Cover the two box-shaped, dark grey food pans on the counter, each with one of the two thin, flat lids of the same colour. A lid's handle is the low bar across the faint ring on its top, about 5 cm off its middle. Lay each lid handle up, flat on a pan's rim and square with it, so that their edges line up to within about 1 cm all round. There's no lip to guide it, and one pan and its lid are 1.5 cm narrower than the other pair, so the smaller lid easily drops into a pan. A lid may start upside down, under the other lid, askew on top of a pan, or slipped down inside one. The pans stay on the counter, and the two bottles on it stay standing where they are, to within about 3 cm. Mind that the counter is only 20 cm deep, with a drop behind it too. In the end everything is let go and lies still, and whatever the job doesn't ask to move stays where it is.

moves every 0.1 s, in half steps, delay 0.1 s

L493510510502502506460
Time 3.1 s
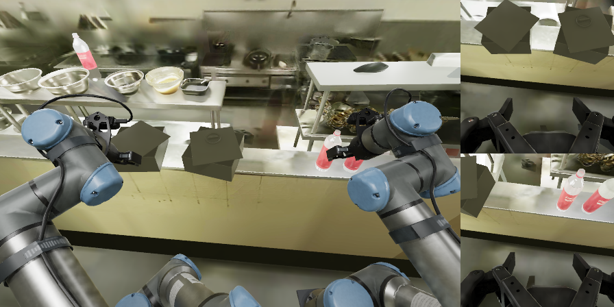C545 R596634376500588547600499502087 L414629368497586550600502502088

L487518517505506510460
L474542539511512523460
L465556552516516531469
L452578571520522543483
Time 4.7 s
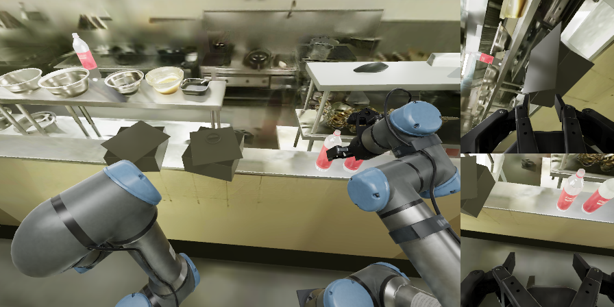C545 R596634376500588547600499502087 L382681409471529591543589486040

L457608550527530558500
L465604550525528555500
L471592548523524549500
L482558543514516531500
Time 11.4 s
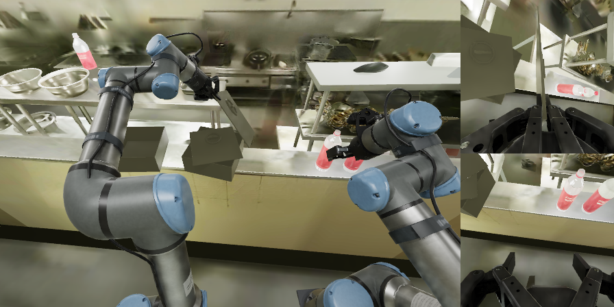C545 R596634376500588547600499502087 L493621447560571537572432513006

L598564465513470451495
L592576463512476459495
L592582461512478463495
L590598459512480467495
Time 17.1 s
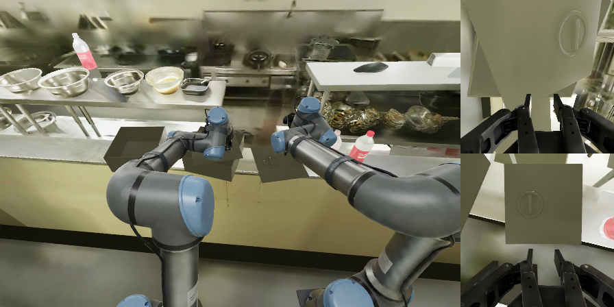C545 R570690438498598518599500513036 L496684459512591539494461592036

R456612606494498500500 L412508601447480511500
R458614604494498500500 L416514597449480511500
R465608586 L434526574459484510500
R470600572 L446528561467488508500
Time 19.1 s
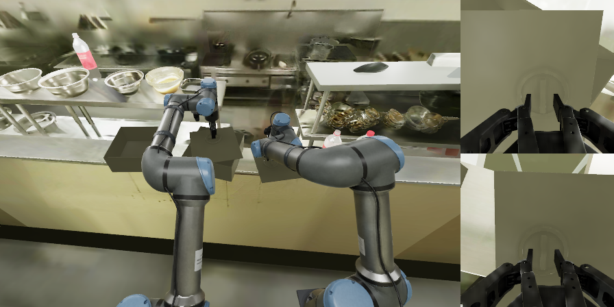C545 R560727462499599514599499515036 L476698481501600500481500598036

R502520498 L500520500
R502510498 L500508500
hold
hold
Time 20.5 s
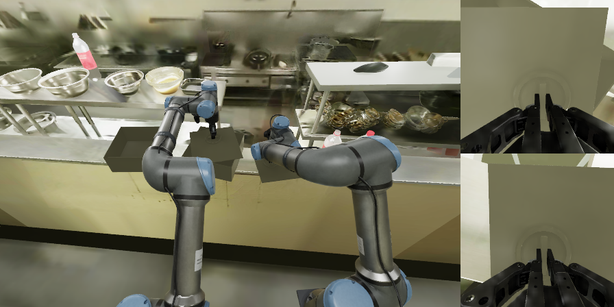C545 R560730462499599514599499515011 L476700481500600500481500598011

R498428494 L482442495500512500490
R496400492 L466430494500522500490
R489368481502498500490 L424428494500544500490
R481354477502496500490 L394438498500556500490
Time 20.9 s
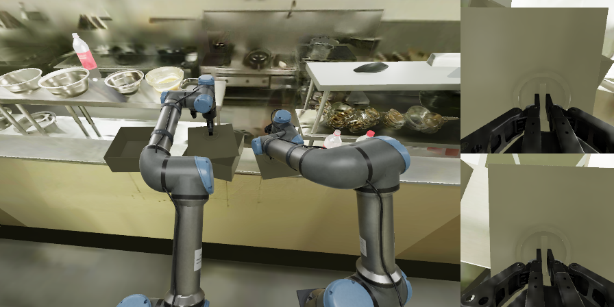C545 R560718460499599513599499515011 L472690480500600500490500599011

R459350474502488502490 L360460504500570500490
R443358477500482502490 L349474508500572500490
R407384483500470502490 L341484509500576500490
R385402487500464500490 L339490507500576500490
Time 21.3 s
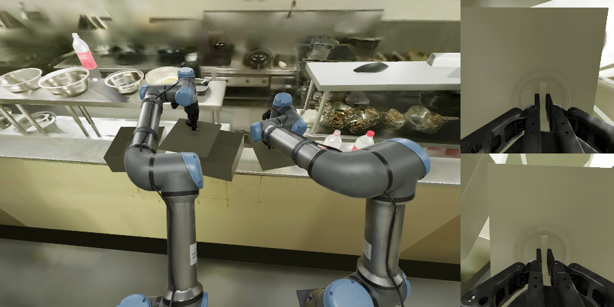C545 R551691455497599512597500525011 L444683481500600500537500593011

R358434494502452500490 L339500505500576500490
R352450498502448500490 L340510501500576500490
R346480501500440500490 L342520497500578500490
R344490503500440500490 L344524495498580500490
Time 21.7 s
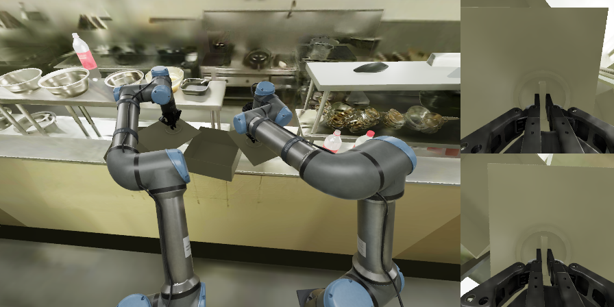C545 R525682454494599511584499554011 L415683481500600500576500565011

R343508505500436500490 L344532491498580500490
R343516505500438500490 L346538491498580500490
R347530509500438500490 L362544490500572500490
R349538512500438500490 L382548493500564500490
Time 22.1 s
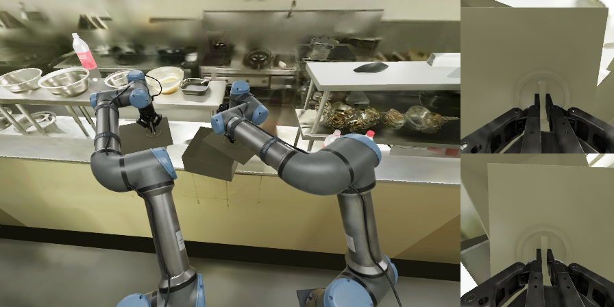C545 R497685455490599508557499582011 L388689480500600500598500521011

R371546513500446500490 L424548494500542500490
R389548510498456500490 L456548496498526500490
R432544506500474500490 L486532499498508498490
R458538504500484502490 L492514502
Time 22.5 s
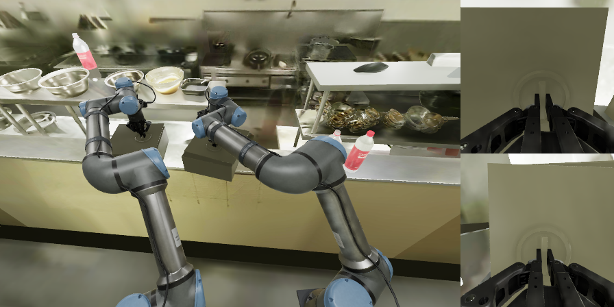C545 R477694457488599504531500595011 L378696479500600500600500500011

R486520501 L498506500
R492508500 L500504500
hold
hold
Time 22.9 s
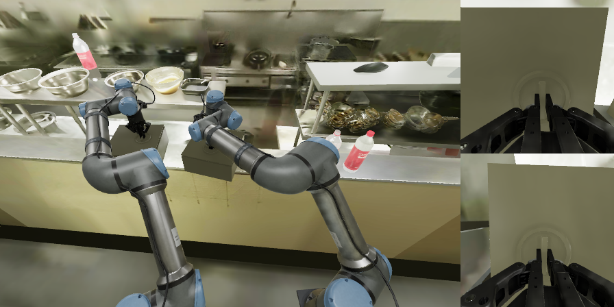C545 R475697458488599504528500596011 L378696479500600500600500501011

hold
hold
R500506502 L500514502
R502514504 L500524502502500500490
R504518504 L500528502
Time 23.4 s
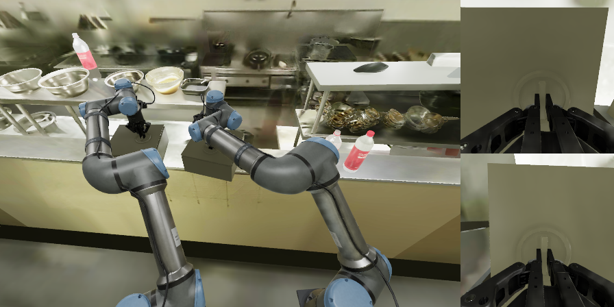C545 R475697458487599504528500596011 L378697479500600500600500501011

R504518502 L502520500
R502512500
R500506500
hold
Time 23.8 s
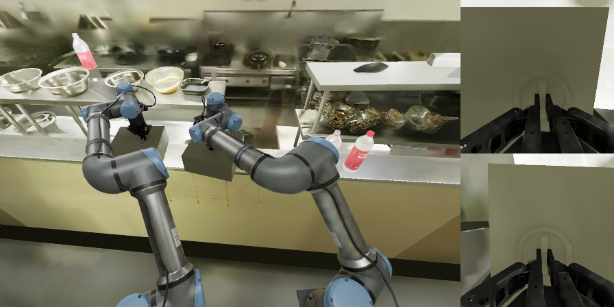C545 R475700458487599504528500596011 L378700479500600500600500501011

hold
hold
R502502500500500500525 L500500500500500500526
R502502500500500500525 L500500500500500500526
R500502500500500500525 L500500500500500500526
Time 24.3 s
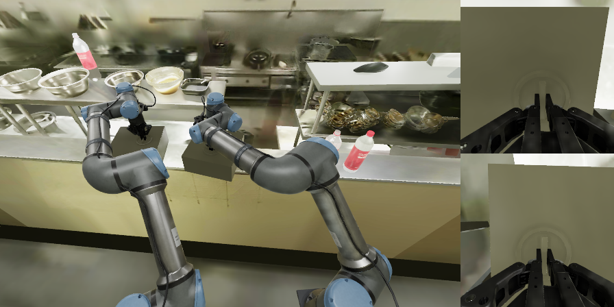C545 R475700458487599504528500596021 L378700479500600500600500501020

R500500500500500500514 L500500500500500500516
R502486500 L500488498
R502474498 L500476498
R509446486 L505448484
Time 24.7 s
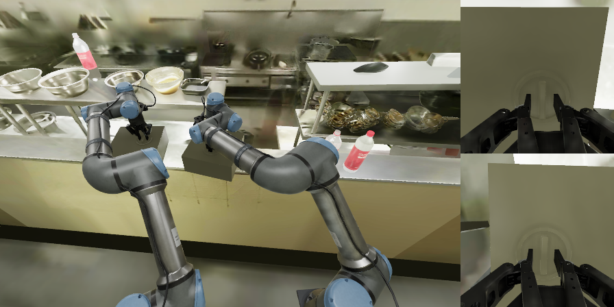C545 R475699458488599504528500596035 L378700479500600500600500501036

R513426477 L507426474
R531414450 L515414441
R542416430 L518414421
R549430421 L521430409
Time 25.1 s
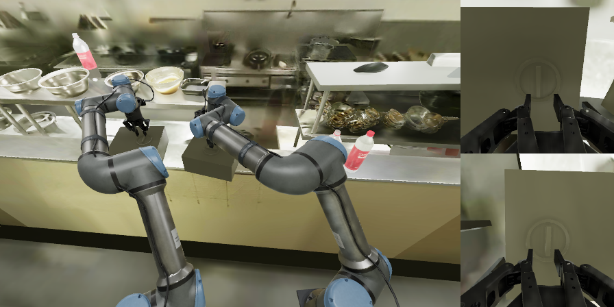C545 R479687452487599504528500596035 L380688473500600500600500501036

R542442428 L519442419
R533468446 L515468439
R524476461 L510476457
R511488483 L505488480
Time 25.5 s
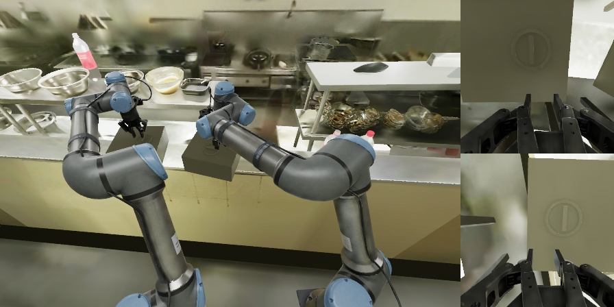C545 R487678440487599504528500596035 L383679459500600500600500501036

R504492492 L503492490
hold
hold
hold
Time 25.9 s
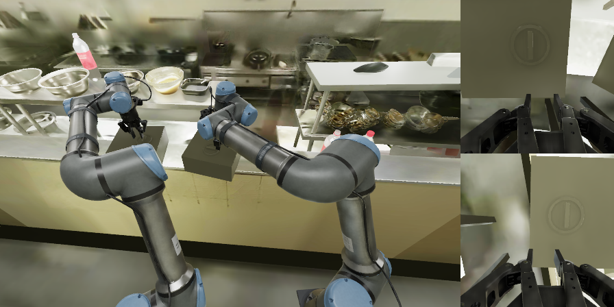C545 R487678439487599504528500596035 L383678458500600500600500501036

hold
hold
hold
hold
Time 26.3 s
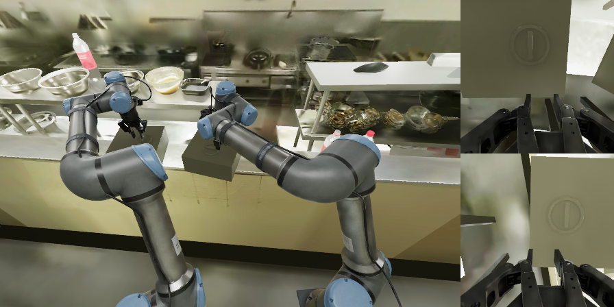C545 R487677439487599504528500596035 L383678457500600500600500501036

hold
hold
hold
hold
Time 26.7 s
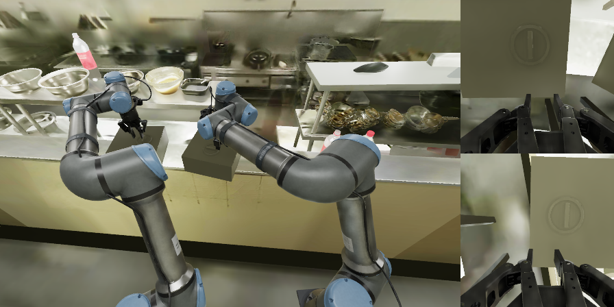C545 R487677439487599504528500596035 L383678457500600500600500501036

hold
hold
hold
hold
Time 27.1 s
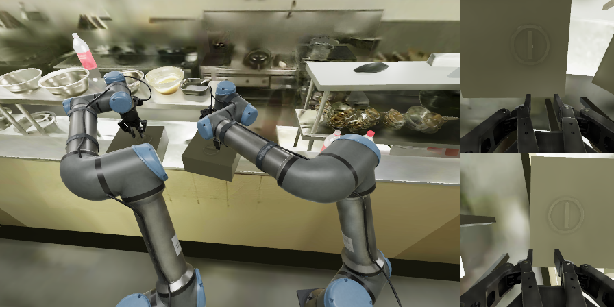C545 R487677439487599504528500596035 L383678457500600500600500501036

done
